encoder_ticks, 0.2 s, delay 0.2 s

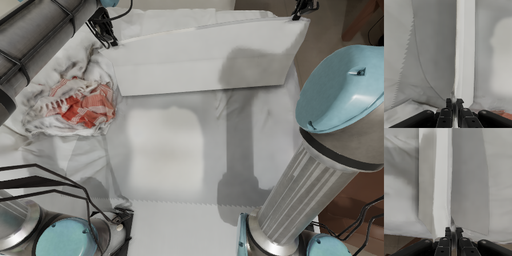R joints 78 -60 59 -93 -88 71, 735 -317 288, 8 2 -100, 99 12 8, 9. L joints 83 -71 81 -102 -98 -107, 640 326 240, 2 -14 -99, -99 -17 1, 9. Camera 81 1 757, 41 4 -91, 6 -100 -2
2939,1360,2724,988,1043,2861,9,2988,1238,2974,884,936,831,9

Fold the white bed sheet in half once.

2939,1398,2693,953,1054,2862,0,2987,1286,2922,887,940,823,0
